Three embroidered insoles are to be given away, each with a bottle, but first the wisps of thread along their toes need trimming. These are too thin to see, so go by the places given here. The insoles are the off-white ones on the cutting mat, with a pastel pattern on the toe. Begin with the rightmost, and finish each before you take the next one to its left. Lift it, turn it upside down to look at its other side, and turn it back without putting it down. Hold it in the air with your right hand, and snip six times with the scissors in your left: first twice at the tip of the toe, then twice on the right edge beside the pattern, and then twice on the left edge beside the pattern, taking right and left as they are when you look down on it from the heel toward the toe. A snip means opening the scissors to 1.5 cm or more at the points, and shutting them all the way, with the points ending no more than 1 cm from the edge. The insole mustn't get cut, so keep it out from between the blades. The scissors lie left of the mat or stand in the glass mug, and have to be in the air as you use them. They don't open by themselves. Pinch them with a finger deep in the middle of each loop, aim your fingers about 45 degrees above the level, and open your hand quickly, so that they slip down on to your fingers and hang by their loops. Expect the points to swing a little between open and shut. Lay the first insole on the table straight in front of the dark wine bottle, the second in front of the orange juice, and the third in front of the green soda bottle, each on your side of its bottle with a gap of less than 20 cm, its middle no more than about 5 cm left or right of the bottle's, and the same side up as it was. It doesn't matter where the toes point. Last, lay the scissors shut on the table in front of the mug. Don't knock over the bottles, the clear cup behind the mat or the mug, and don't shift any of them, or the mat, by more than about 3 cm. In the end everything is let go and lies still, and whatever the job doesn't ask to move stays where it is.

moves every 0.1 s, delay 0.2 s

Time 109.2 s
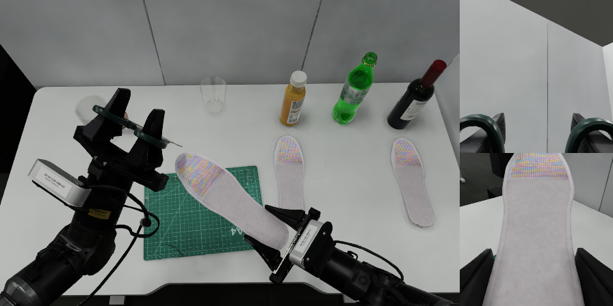C562 R510653295418514556556498583060 L470589315548441565581502442049

L500500500500500500472
L500500500500500500482
L500500500500500500482
L500500500500500500482
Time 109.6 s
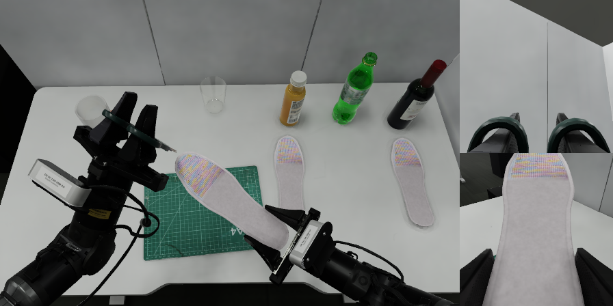C562 R510653295418514556556498583060 L470589315548441565581502442027

L500500500500500500524
L500500500500500500524
L500500500500500500518
hold
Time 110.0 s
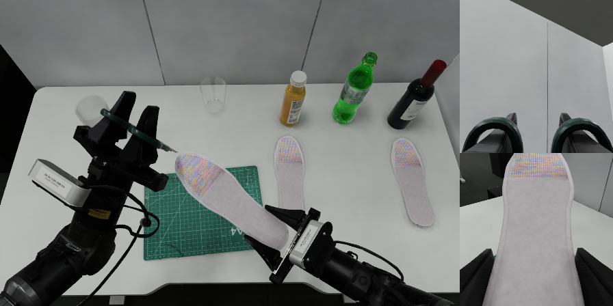C562 R510653295418514556556498583060 L470589315548441565581502442047

hold
hold
hold
L500500500500500500460
L500500500500500500460
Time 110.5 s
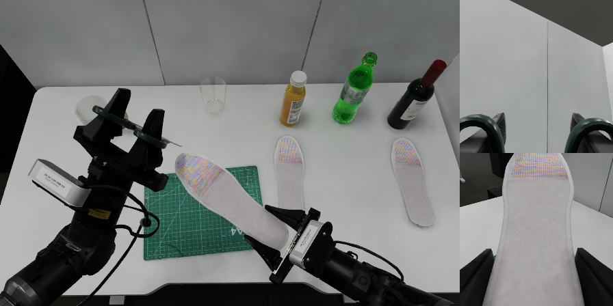C562 R510653295418514556556498583060 L470589315548441565581502442049

L500500500500500500473
L500500500500500500482
L500500500500500500482
L500500500500500500482
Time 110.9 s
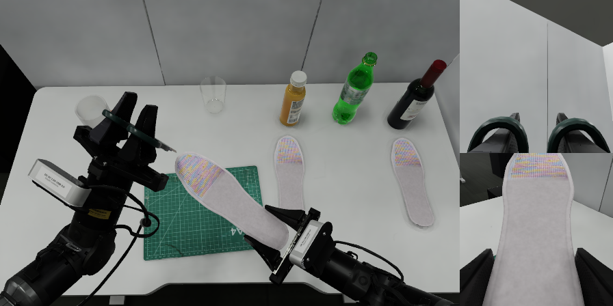C562 R510653295418514556556498583060 L470589315548441565581502442027

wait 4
R492500499 L500500500500500500524
R483499498 L500500500500500500524
R477498498 L500500500500500500518
R478498500
